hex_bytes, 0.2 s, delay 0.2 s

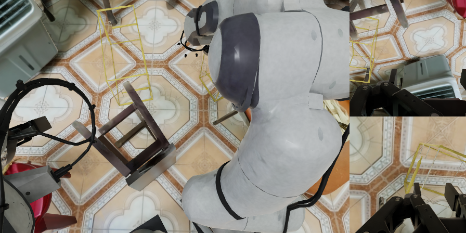R 157 753 590, 1 100 9, 66 -8 75, 39. L -325 451 139, -26 86 43, -88 -2 -48, 88. Camera 1058, 0 93 37, 100 0 0

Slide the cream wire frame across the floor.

7FD80C8667EB8138E48C1800800800800800800000
